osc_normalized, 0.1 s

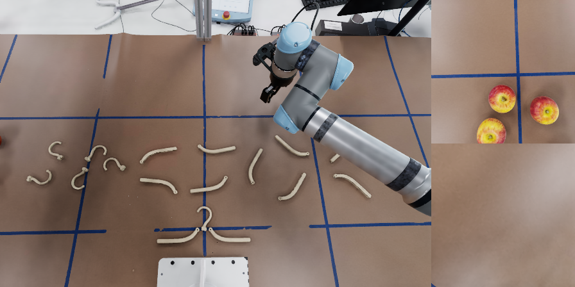R 663 -276 60, 10 -12 -99, 64 -75 16, 88. L 510 824 269, 5 -1 -100, -4 -100 0, 88. Camera 190 -22 798, 36 -3 -93, -3 -100 2

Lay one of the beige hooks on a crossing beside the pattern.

[-0.082, 0.290, -0.022, 0.020, -0.004, 0.052, -1.00, 0.000, 0.000, 0.000, 0.000, 0.000, 0.000, -1.00]
